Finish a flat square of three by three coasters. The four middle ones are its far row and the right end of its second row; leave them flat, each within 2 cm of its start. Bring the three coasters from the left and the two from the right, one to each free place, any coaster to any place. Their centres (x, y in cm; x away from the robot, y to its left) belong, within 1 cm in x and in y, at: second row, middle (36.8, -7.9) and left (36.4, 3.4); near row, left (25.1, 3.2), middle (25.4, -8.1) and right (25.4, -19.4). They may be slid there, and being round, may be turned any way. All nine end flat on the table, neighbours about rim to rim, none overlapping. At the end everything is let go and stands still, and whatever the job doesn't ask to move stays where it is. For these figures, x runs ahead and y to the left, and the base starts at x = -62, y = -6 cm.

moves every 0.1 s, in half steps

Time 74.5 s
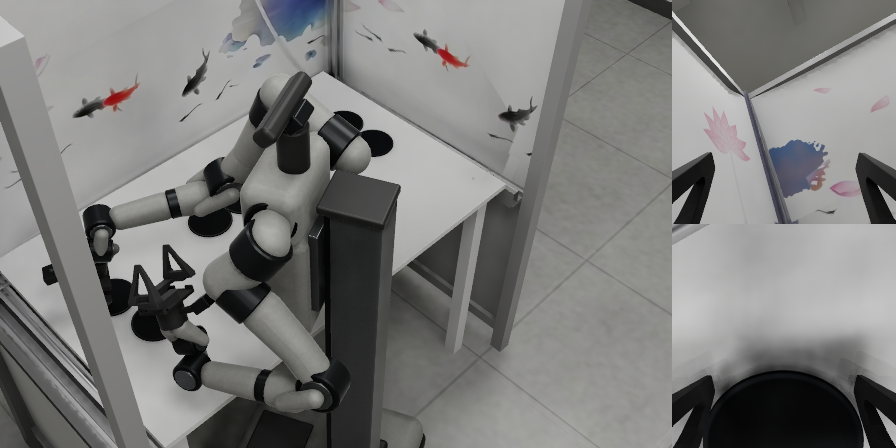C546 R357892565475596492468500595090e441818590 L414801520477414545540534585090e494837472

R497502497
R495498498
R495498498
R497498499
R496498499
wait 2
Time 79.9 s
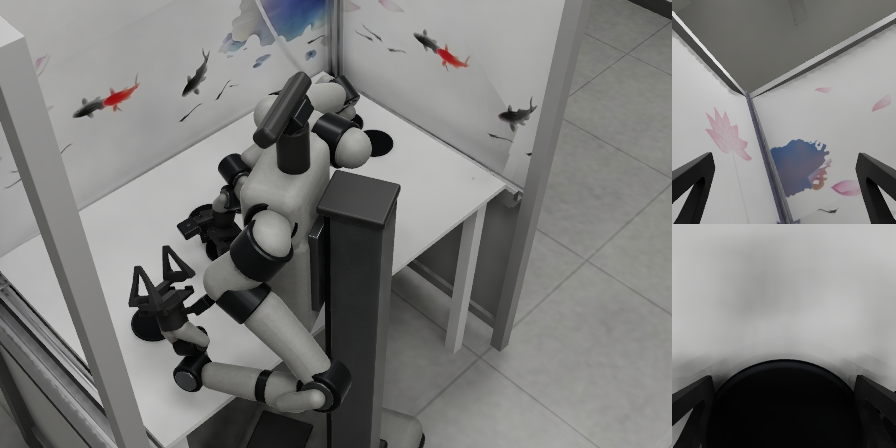C546 R426893603475595484443499582090e500801640 L414801519477414545539534586090e495837472

R530508509502496493500
R525506506501496496500
R526506508501496496500e497470510
R526506508501496496500e494470508
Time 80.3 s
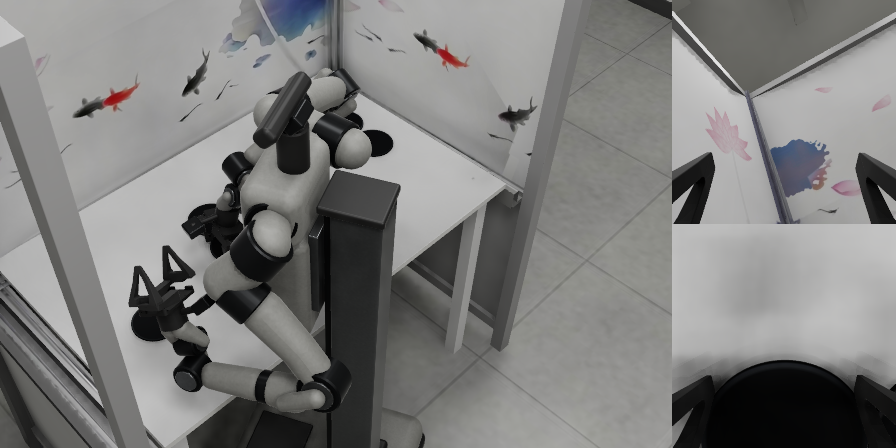C546 R428893604476595483441500580090e501797641 L414801519477414545539534586090e495837472

R523504511
R521502512503498497500
R520502508
R516502503
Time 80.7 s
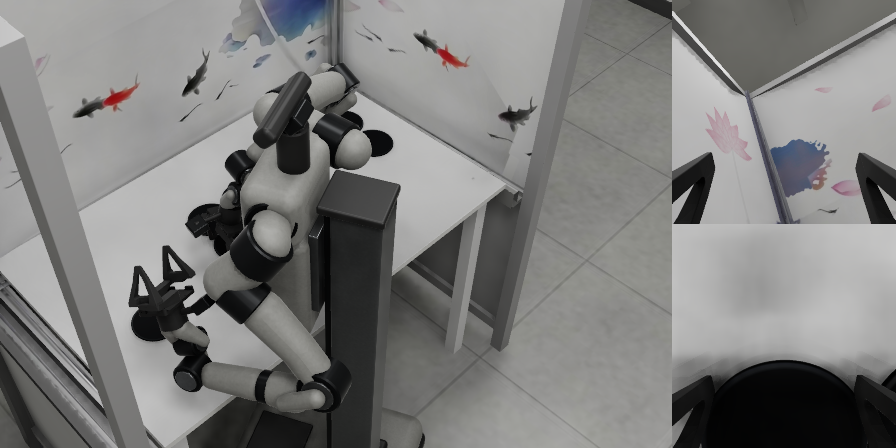C546 R430893606477596484440499580090e500794642 L414801519477414545539534586090e495837472

R513502500
R510502499e494488502
R510502499e494490502
R505502502
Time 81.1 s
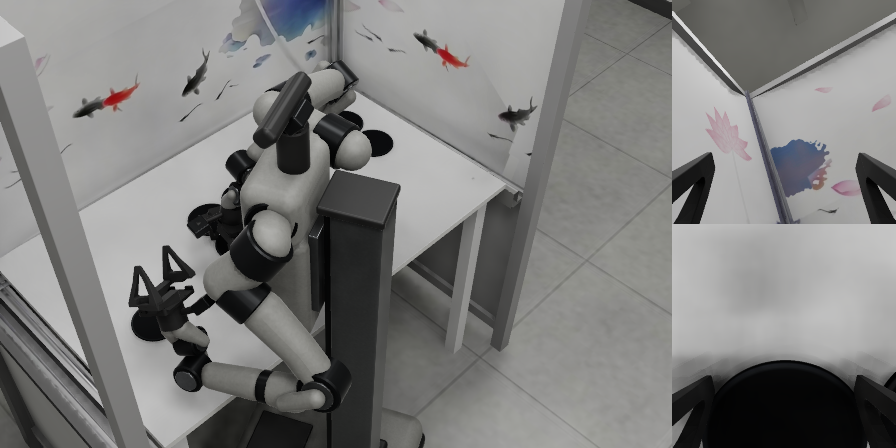C546 R431893605477596483439499579090e500793642 L414801519477414545539534586090e495837472

R504502501
R506502498
hold
hold
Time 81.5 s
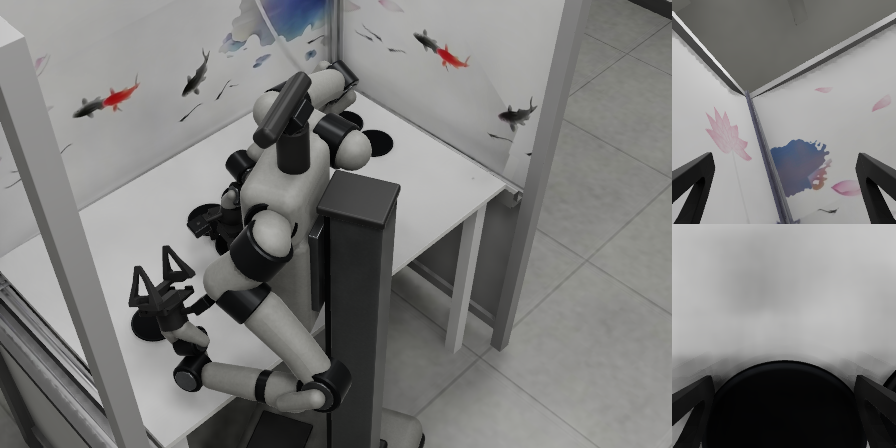C546 R431893605477596484439499580090e500794642 L414801519477414545539534586090e495837472

R488490489
R473482477
R474484479
R474472479501500497500
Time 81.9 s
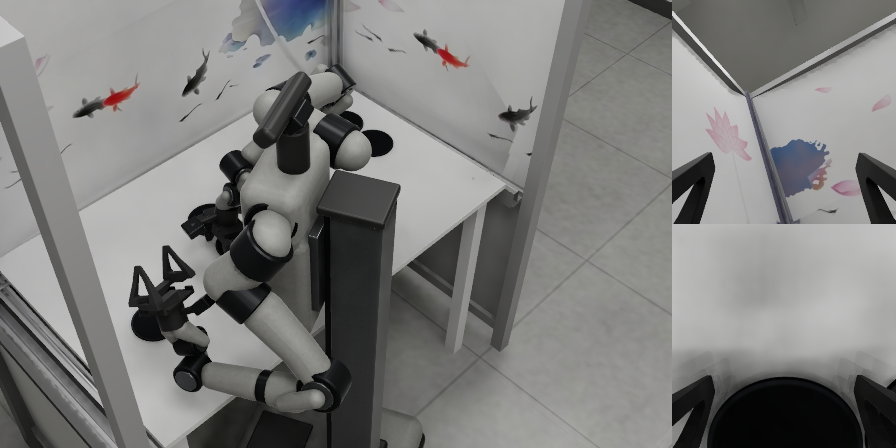C546 R429891603479597485440500580090e498795641 L414801519477414545539534586090e495837472

R478462484507500489500
R476448487509498490500e460494501
R483444489510498492500e463482502
R493464498507498495500
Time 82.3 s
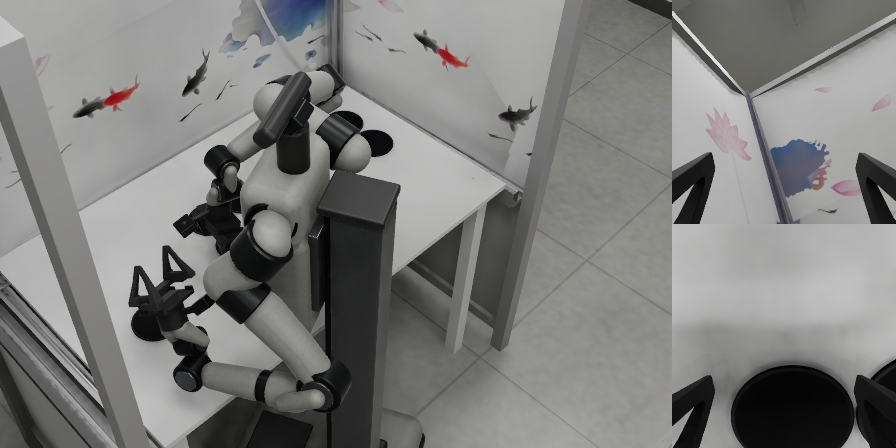C546 R428883602488599490440501580090e492795641 L414801519477414545539534586090e495837472

R488482502
R492494496
R494496496
R494496496
R494494496
R495496498
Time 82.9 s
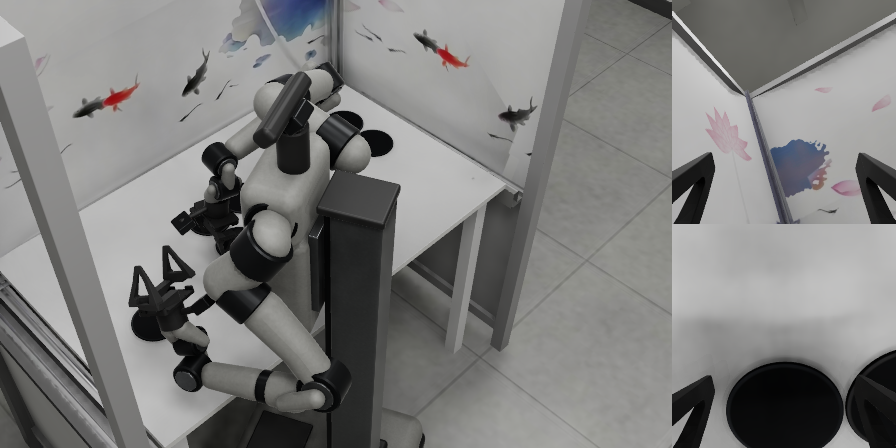C546 R427882602487599491440500580090e492794642 L414801519477414545539534586090e495837472

R497498497
hold
hold
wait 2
R489500491500498500500
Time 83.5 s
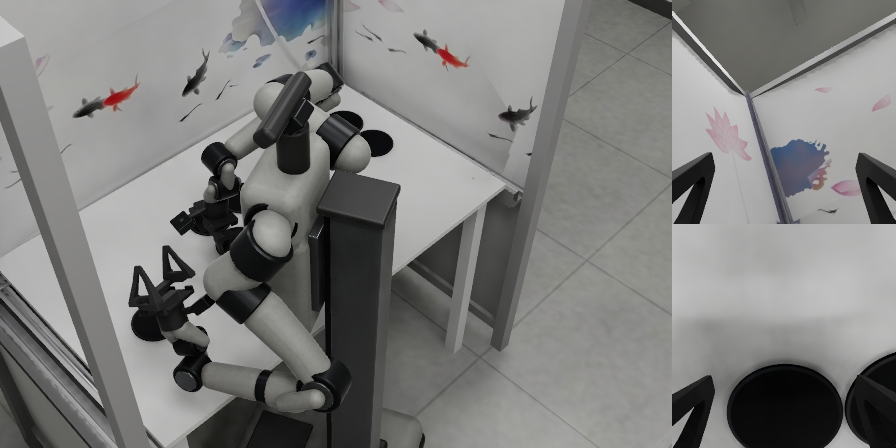C546 R426882601487599491440500580090e491795641 L414801519477414545539534586090e495837472

R474500479500494500500
R452498464499490503500
R443500456497490503500
R423498442495492504500
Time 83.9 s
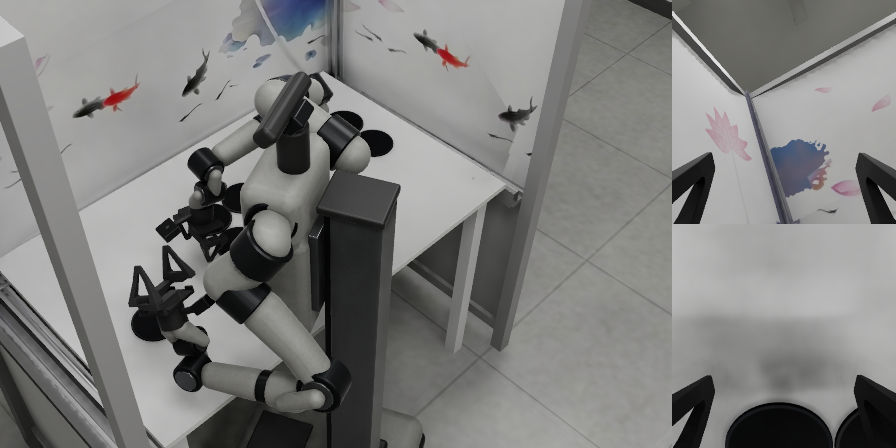C546 R416881594486598488435499576090e483800638 L414801520477414545539534586090e495837472

R411498433497494503500e417538463
R404496425495498504500e412540452
R404492425496502506500
R405496427496506506500
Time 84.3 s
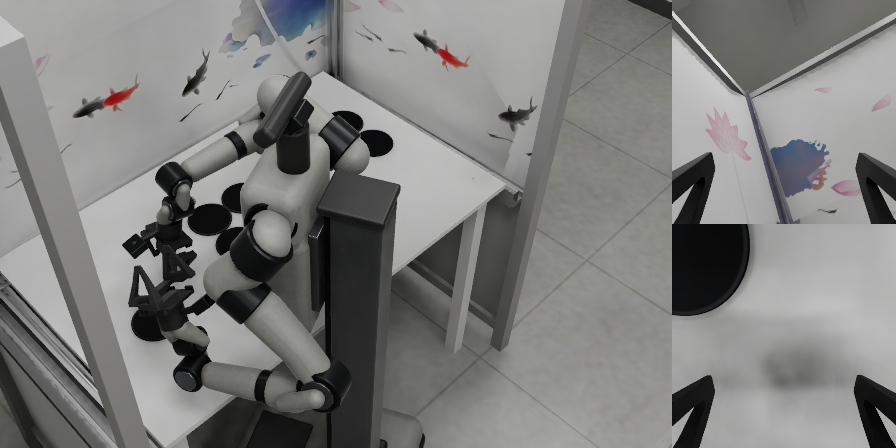C546 R399881580484598485434501575090e468809629 L414801520477414545539534586090e495837472

R403498428496510506500
R407504433498514505500
R412508435498516505500
R437520441497516503500e452528430
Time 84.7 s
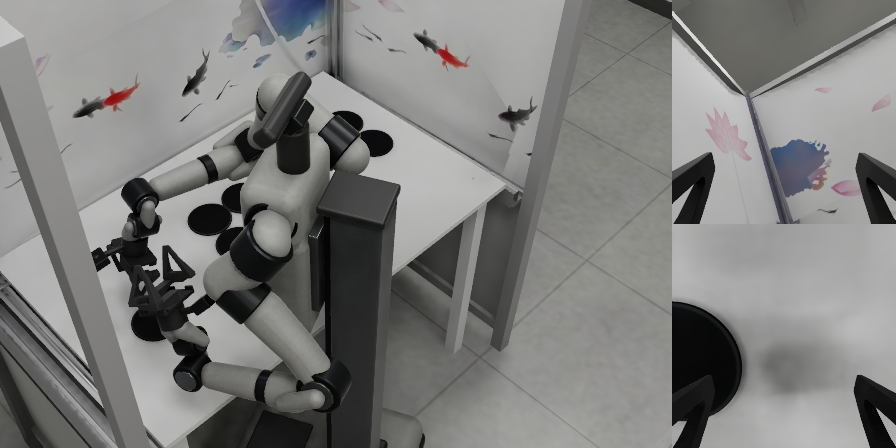C546 R380881568479597485441499581090e455816615 L414801520477414545539534586090e495837472

R451524451499516503500
R465520467496512501500
R476518479498510501500
R488510489
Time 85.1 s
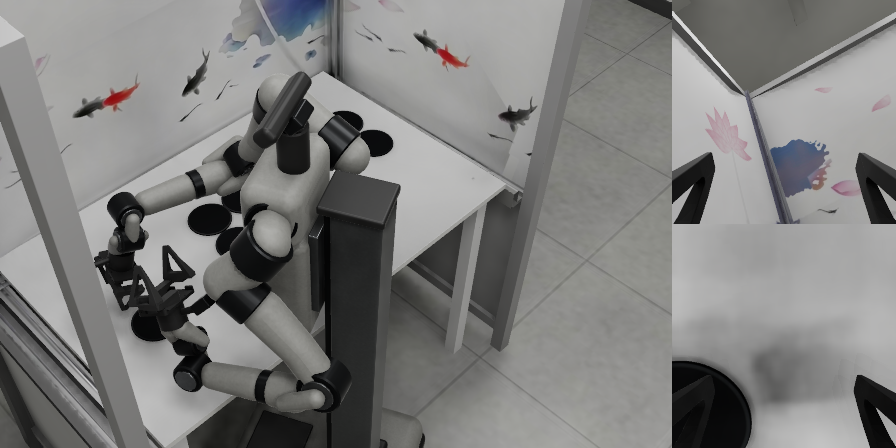C546 R374884562477596486447500585090e450819607 L414801520477414545539534586090e495837472

R497508497
R501508504
R501508504
R501508504
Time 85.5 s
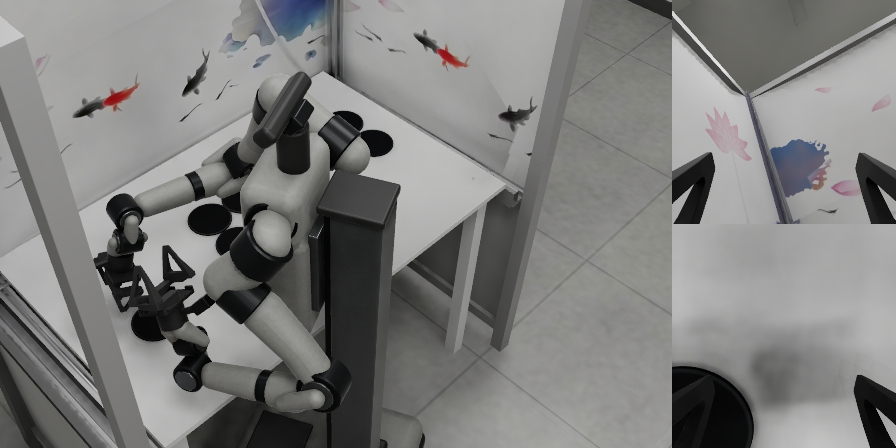C546 R374885562477596486448500585090e450819606 L414801520477414545539534586090e495837472

R501506504
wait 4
B495503500
B491505499
B487507499
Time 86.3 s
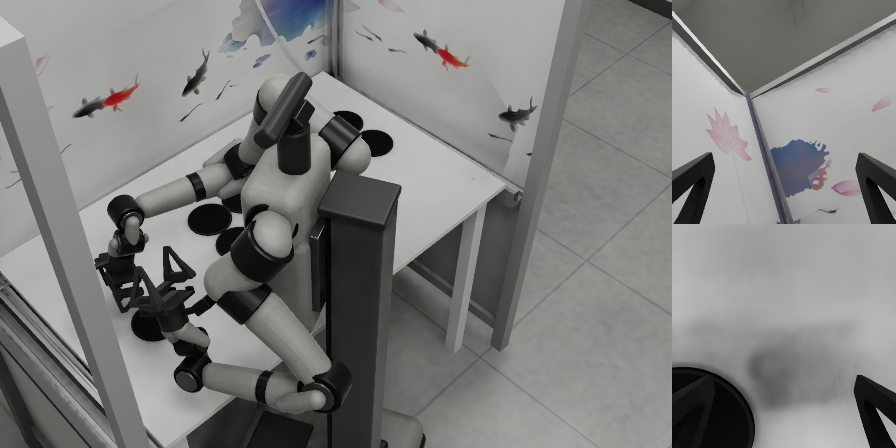C546 R375885561477596486448500586090e451819605 L414801519477414545539534586090e495837471

B484508500
B483509500
B483509500
B482508500
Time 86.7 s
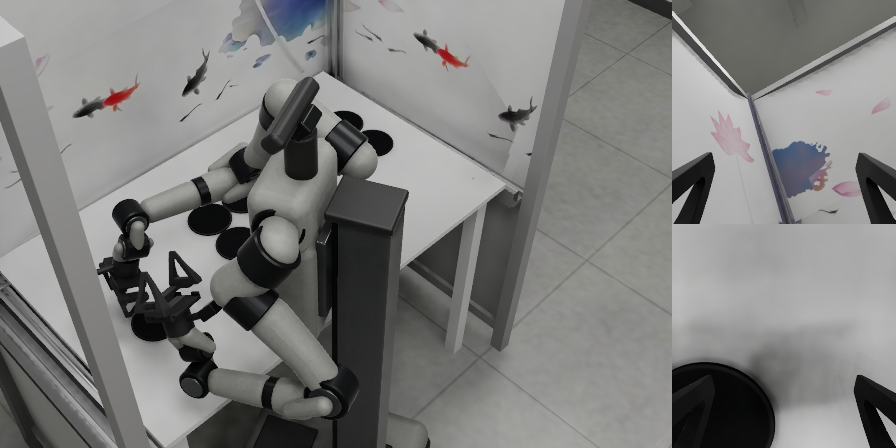C546 R378885558477596486448500586090e454819601 L418801515477414545539534586090e498837468

B482508500
B482508500
B482508500
B482508500
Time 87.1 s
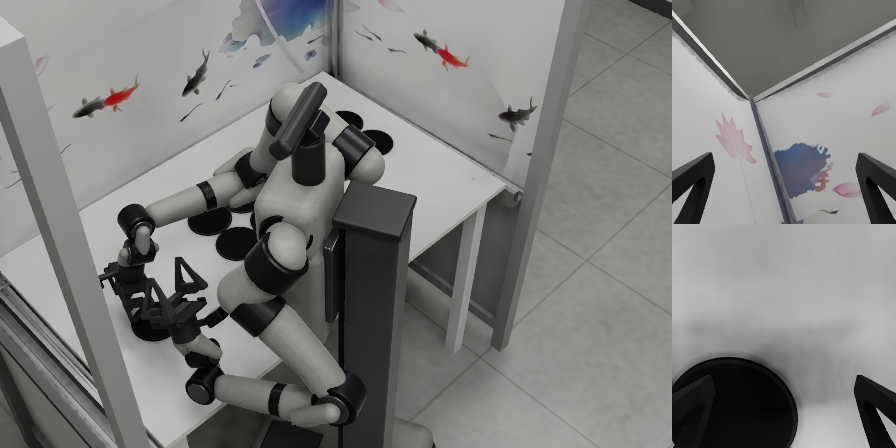C546 R381885554477596486448500586090e458819598 L421801512477414545539534586090e502837464

B482508500
B482507500
B482507500
B482507499
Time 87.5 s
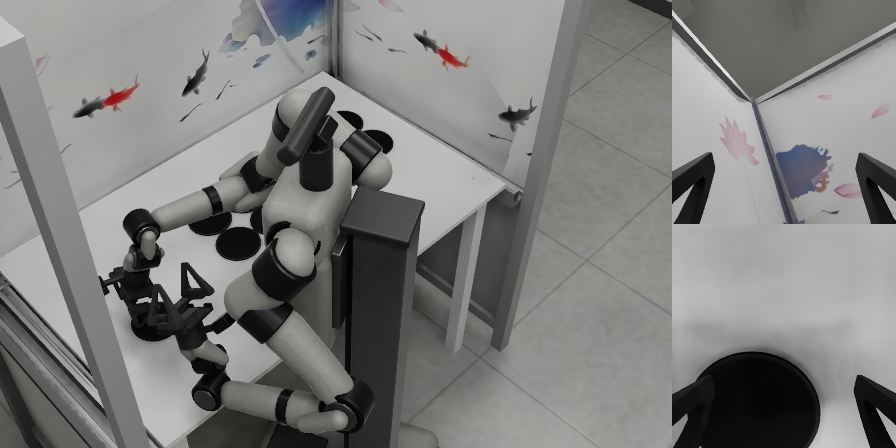C546 R385885551477596486448500586090e461819594 L425801508477414545539534586090e505837461

B482507499
B482507500
B482507500
B487505500
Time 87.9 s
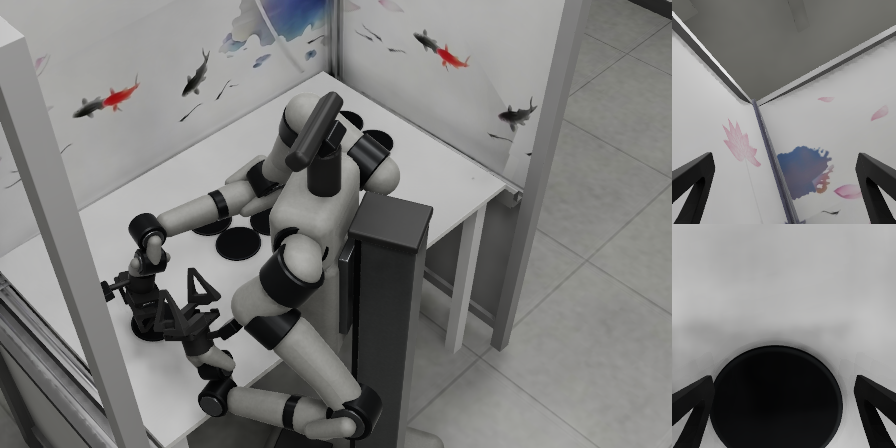C546 R388885547477596486448500586090e464819591 L428801505477414545539534586090e508837458

B491503500
hold
hold
hold
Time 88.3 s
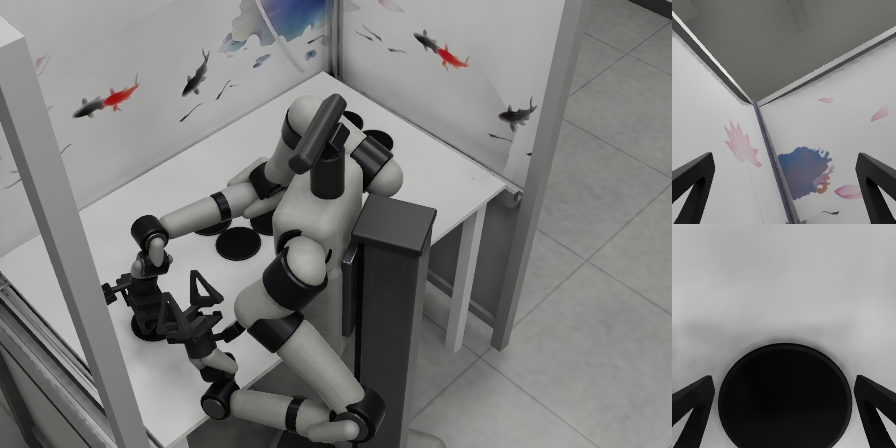C546 R389885546477596486448500586090e465819590 L429801504477414545539534586090e510837456

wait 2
R492508494
R484516491
R484514491
R488508489
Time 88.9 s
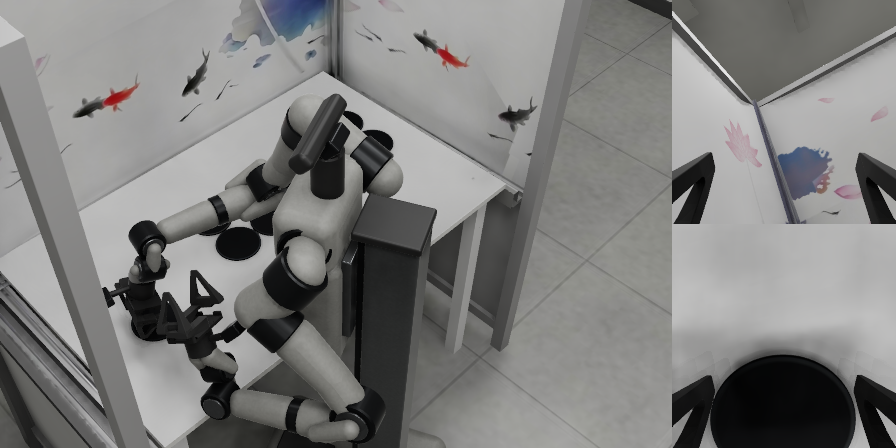C546 R387888546477596487449500586090e464819588 L429801504477414545539534586090e510837456

R489508493
R492512496
R494508494
R494506494
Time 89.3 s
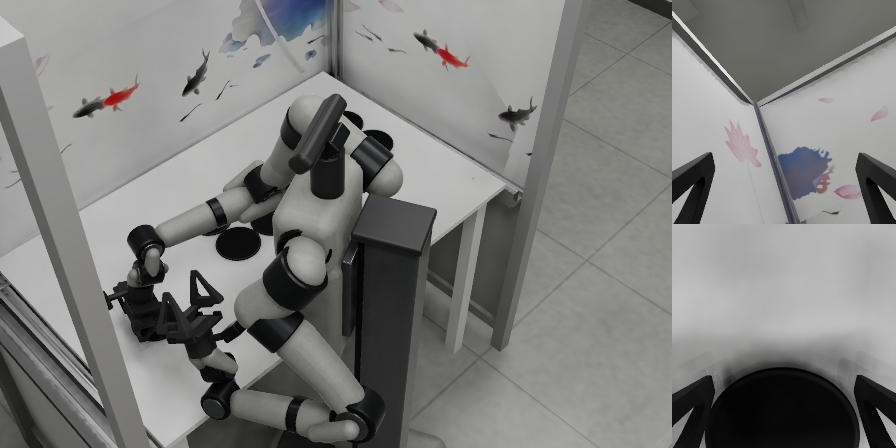C546 R386891545477596487449500586090e463819587 L429801504477414545539534586090e510837456

R496508495
R497508499
hold
hold
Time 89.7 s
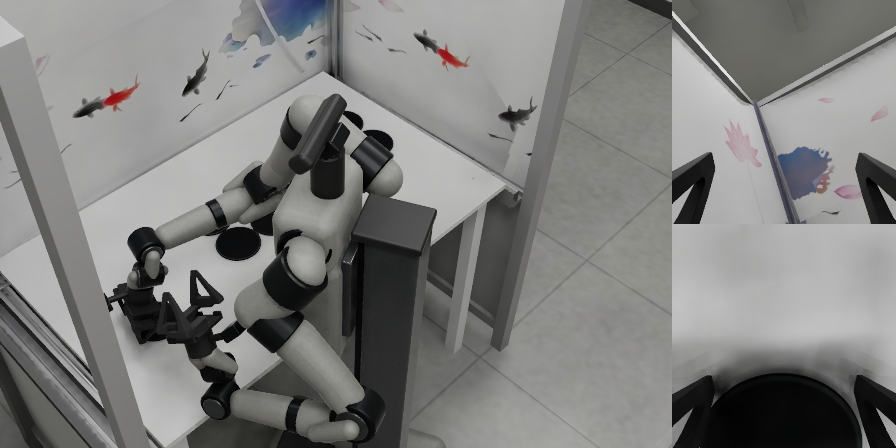C546 R386893546477596487449499586090e463819586 L429801504477414545539534586090e510837456

R499496496
R499496496
R497496499
hold
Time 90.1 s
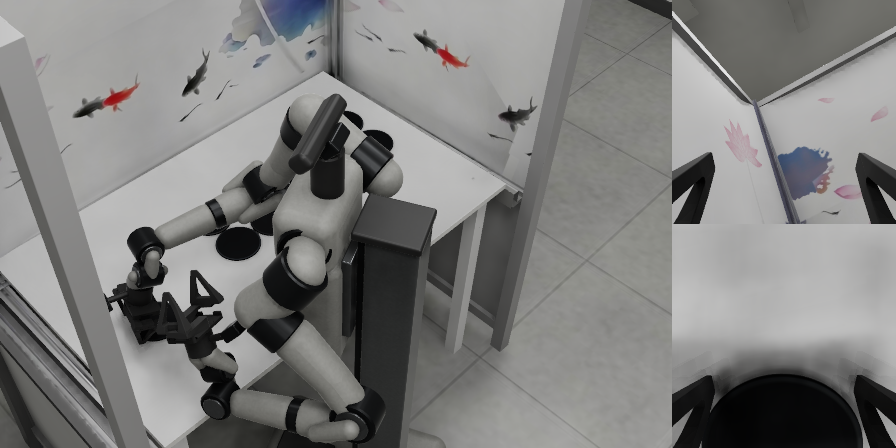C546 R386892545477596487449500586090e463819586 L429801504477414545539534586090e510837456

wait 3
R505504502
R510510503
R515514507
R519514512
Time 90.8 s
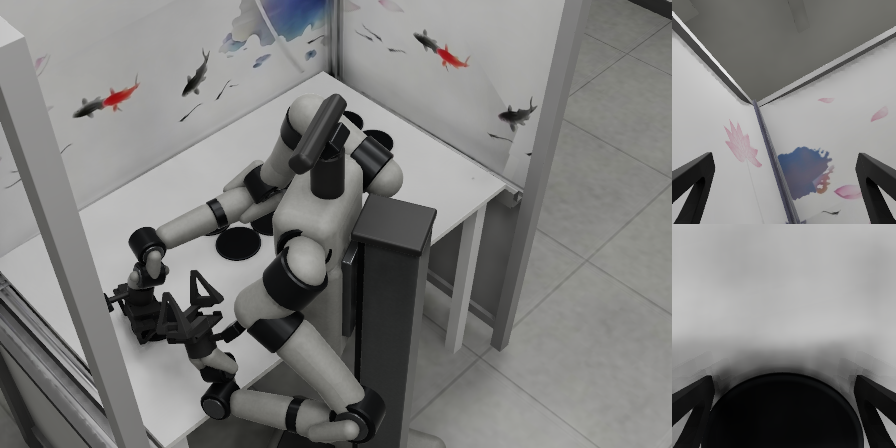C546 R387893546476596486448499586090e464819587 L429801504477414545539534586090e510837456

R527516516497502499500
R531516517
R539518522499504498500
R546518529501506497500
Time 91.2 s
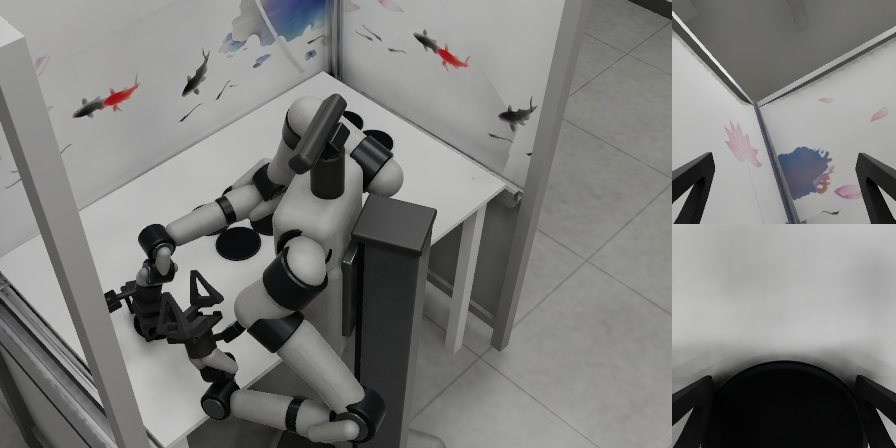C546 R390893548474595485448500586090e468821591 L429801504477414545539534586090e510837456

R551518531502506495500e549530519
R555516532502506493500e550530516
R558518533502506493500
R558518533502504495500
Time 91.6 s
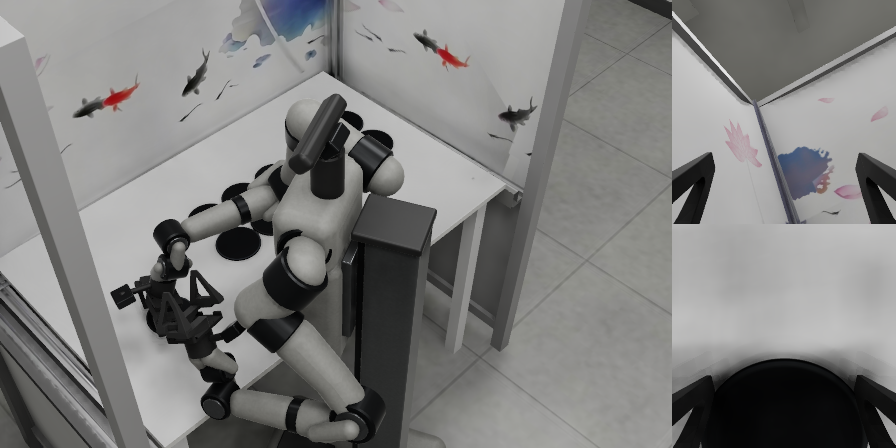C546 R397893551473595485450500587090e476825594 L429801504477414545539534586090e510837456

R556516533502504495500
R556516533502504493500
R556516533502506493500
R555514532502504495500e553518511
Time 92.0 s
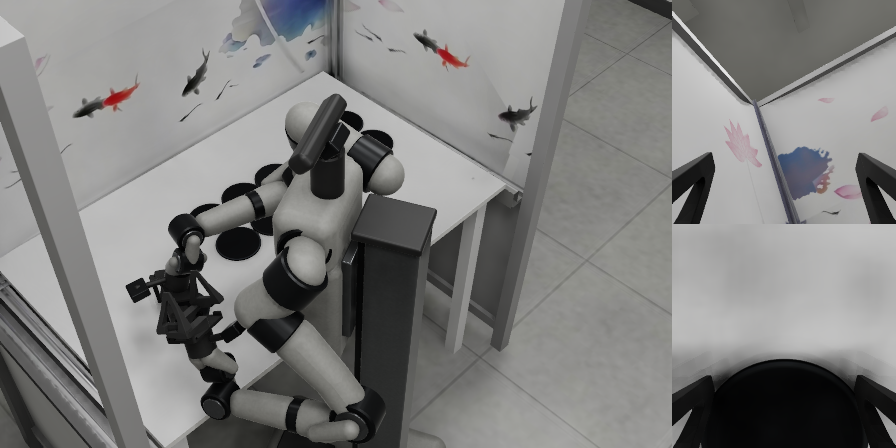C546 R405893555473595485452500588090e484826599 L429801504477414545539534586090e510837456

R555516532502504495500e555518511
R557516531502502493500
R557514529502502493500
R555514532502502493500
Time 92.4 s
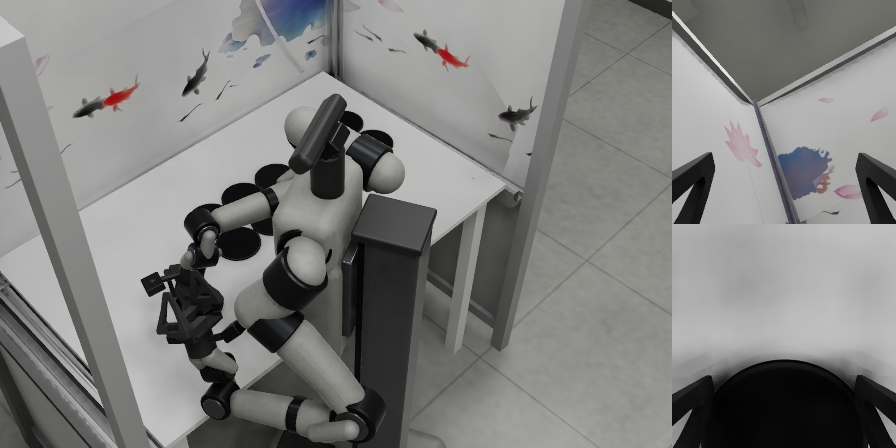C546 R412893560473595485452500588090e492828602 L429801504477414545539534586090e510837456

R555514530502502493500
R555512530502502495500e548502515
R552510528e550500515
R557514529502500495500
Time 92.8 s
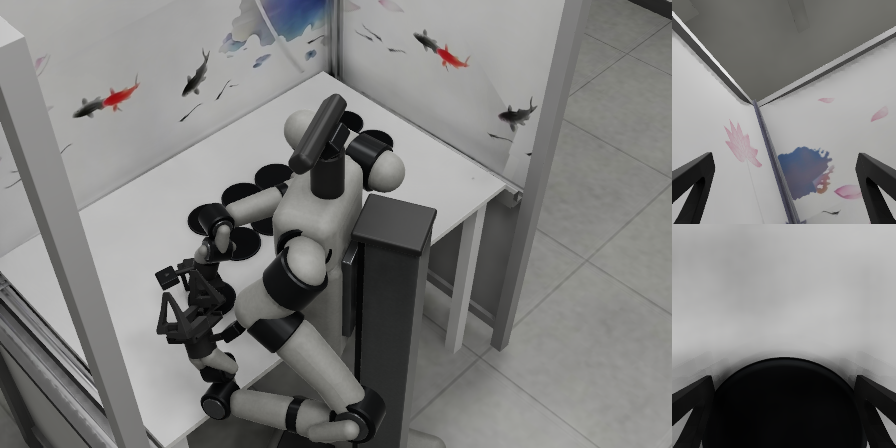C546 R420892564473595486452499588090e500827605 L429801504477414545539534586090e510837456

R556514527502498493500
R554512528502498493500
R552510528501498496500
R552510527501496496500
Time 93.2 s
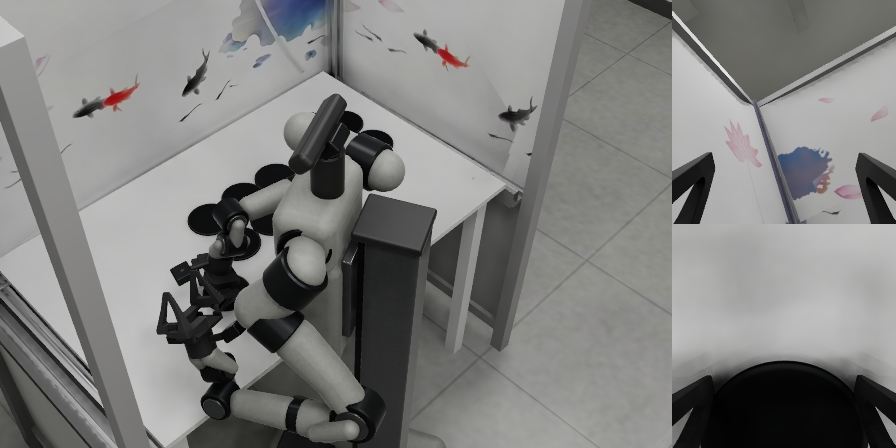C546 R427893568474595486450499587090e506823610 L429801504477414545539534586090e510837456

R552510527501496496500
R549508525501496496500e536474524
R552510527500494494500
R552510527501494496500
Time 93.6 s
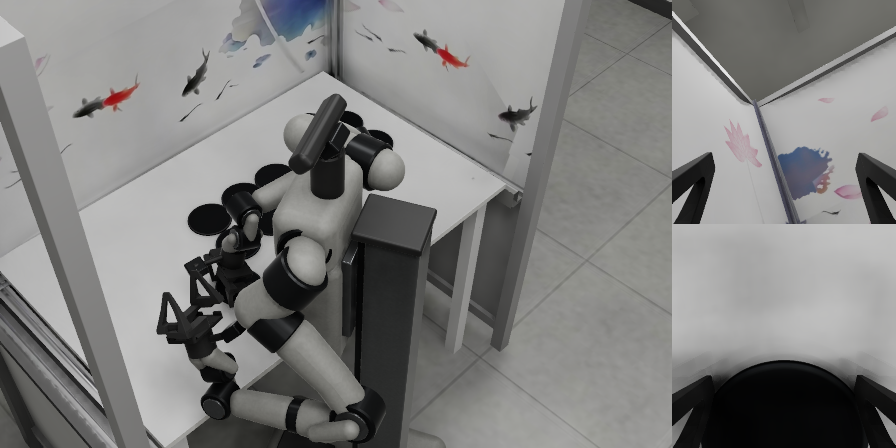C546 R435893572475595484447500585090e511817615 L429801504477414545539534586090e510837456

R548508530501492497500
R551508531502492495500
R550508534502492495500
R548508530501490497500
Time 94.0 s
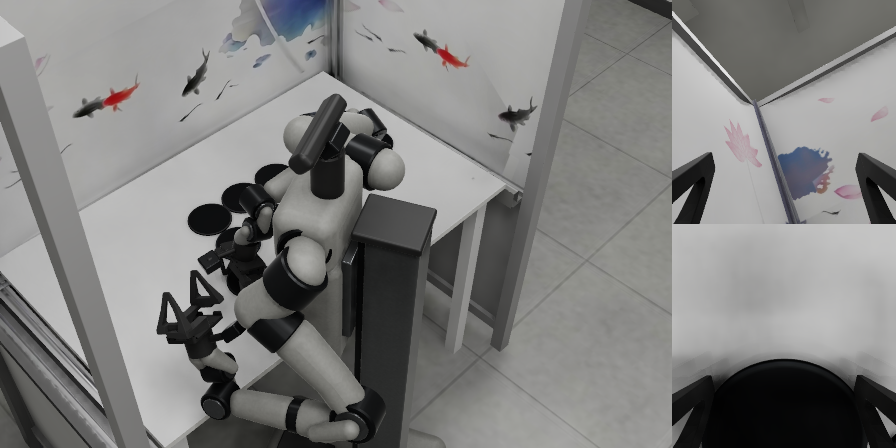C546 R441893577475595483442500581090e515808621 L429801504477414545539534586090e510837456

R548508530498488501500e513428531
R549508532497488503500e510420530
R545508539497490503500
R540508541497490503500
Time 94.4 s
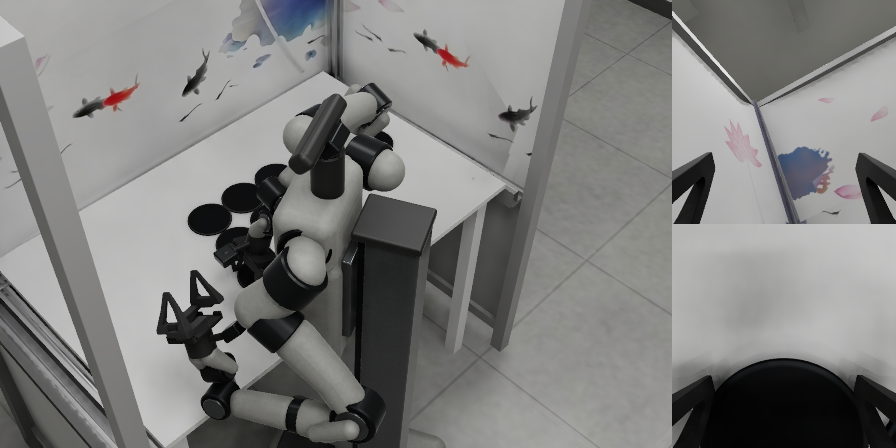C546 R447892581472593476435500576090e518795625 L429801504477414545539534586090e510837456

R535508534500492500500
R533508527499494498500
R526506519
R523506517501498497500
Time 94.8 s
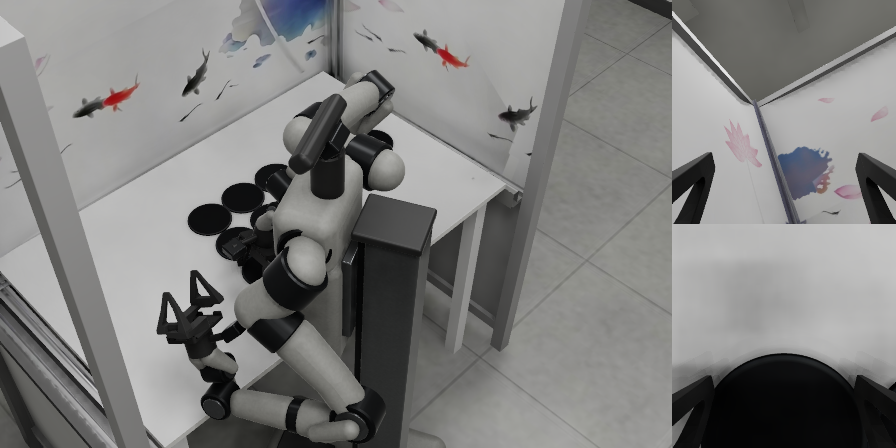C546 R450892584471592473432500573090e519789627 L429801504477414545539534586090e510837456

R518506511e492478503
R516504509e490480501
R504500505
R496498499
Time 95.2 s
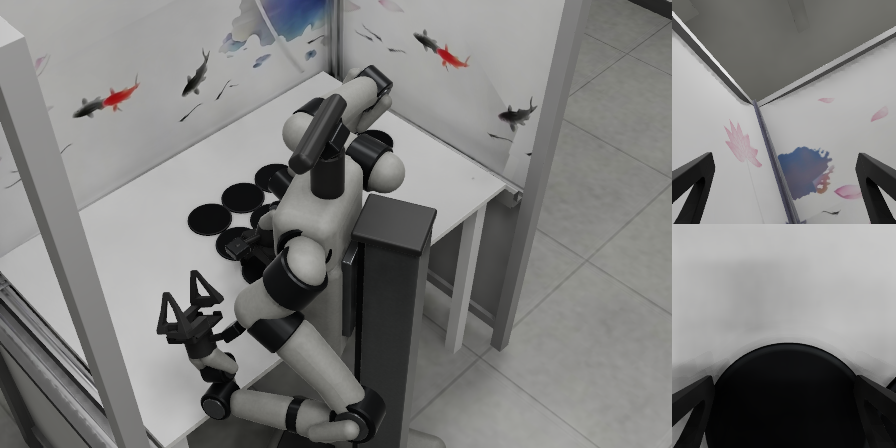C546 R452892585473592473431500572090e518786627 L429801504477414545539534586090e510837456

R494496496
R491494493
R489494491
R488492489
